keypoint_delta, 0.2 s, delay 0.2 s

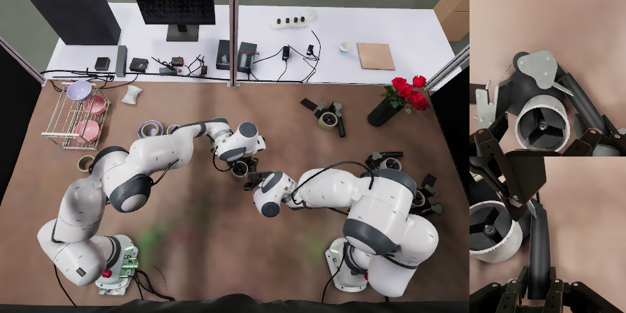R 120 1156 336, -6 83 56, 99 1 10, 32. L 53 1106 421, -1 100 0, 89 1 -46, 87. Camera 1182, 1 92 38, 100 -1 0

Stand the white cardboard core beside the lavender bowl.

R500500500532500503468500497 L500530498505499499497500503
